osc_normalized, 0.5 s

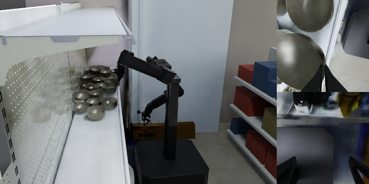R 214 -232 -362, 35 0 -94, 0 -100 1, 99. L 465 -22 149, 25 -3 -97, -96 -15 -24, 5. Base. Camera 571 2038 795, -12 -93 -34, -99 13 0

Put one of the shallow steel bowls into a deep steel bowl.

[0.000, 0.000, 0.000, 0.000, 0.000, 0.000, -0.99, 0.053, -0.430, 0.021, -0.004, -0.020, 0.026, 1.00, 0.000, 0.000, 0.000]
